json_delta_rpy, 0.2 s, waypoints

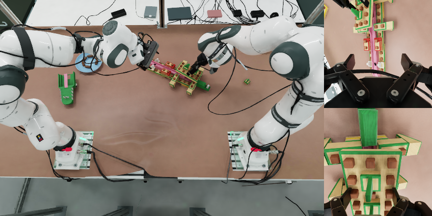R 448 -186 112, 1 51 -86, -86 45 25, 78. L 394 36 282, 24 -44 -87, -77 46 -44, 88. Camera -268 -27 1087, 42 2 -91, 0 -100 -2

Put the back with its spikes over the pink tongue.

{"right": {"position": {"x": 0.4, "y": -6.1, "z": 6.9}, "rotation": {"roll": 1.1, "pitch": -0.9, "yaw": 0.1}, "grip": 0.42}, "left": {"position": {"x": 0.1, "y": 0.0, "z": 0.0}, "grip": 1.00}}
